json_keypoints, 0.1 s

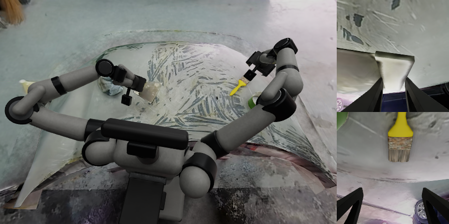R 599 -435 1091, 30 -18 -94, 57 82 3, 75. L 405 146 1069, 42 -11 -90, 23 97 -1, 28. Base. Camera -62 -57 1797, 43 5 -90, 16 -99 3
{"right": {"points": [562.8, -413.6, 1203.6, 572.0, -473.5, 1089.8, 626.3, -396.0, 1092.7]}, "left": {"points": [354.1, 159.1, 1176.7, 410.0, 169.4, 1068.4, 399.2, 123.0, 1068.9]}, "base": [0.0, 0.0, 0.000]}

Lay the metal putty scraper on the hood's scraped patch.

{"right": {"points": [562.9, -413.6, 1203.8, 572.1, -473.6, 1089.9, 626.5, -396.0, 1092.9]}, "left": {"points": [356.3, 114.8, 1177.8, 410.1, 109.1, 1070.3, 404.4, 89.9, 1070.3]}, "base": [0.0, -0.1, 0.000]}
